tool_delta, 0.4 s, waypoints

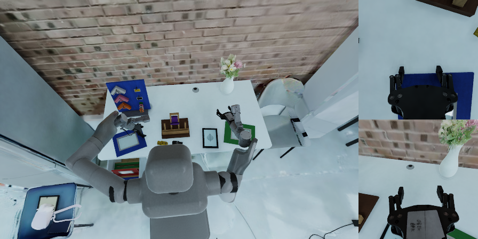R 271 1000 607, -28 28 92, 96 -1 29, 70. L -276 1203 555, 38 91 15, 36 0 -93, 68. Camera 1220, -1 88 47, 100 1 0

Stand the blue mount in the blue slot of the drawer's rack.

L454483481508499483501
